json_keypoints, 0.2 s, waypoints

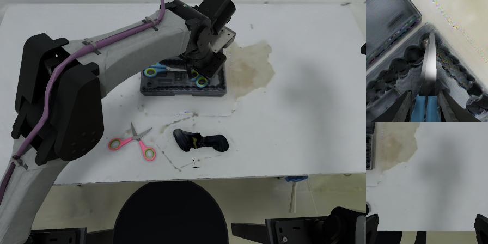R 276 -352 293, 44 0 -90, 0 -100 0, 90. L 433 -97 50, 31 -30 -90, -68 -73 0, 25. Camera 49 1 549, 40 -4 -91, -4 -100 3
{"right": {"points": [223.4, -352.4, 400.6, 276.7, -297.4, 293.2, 276.2, -407.0, 292.7]}, "left": {"points": [395.1, -61.1, 158.5, 417.7, -113.1, 50.4, 448.2, -80.4, 50.3]}}

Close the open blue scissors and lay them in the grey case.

{"left": {"points": [396.0, -62.1, 150.2, 411.4, -120.6, 41.5, 455.9, -72.5, 41.6]}}
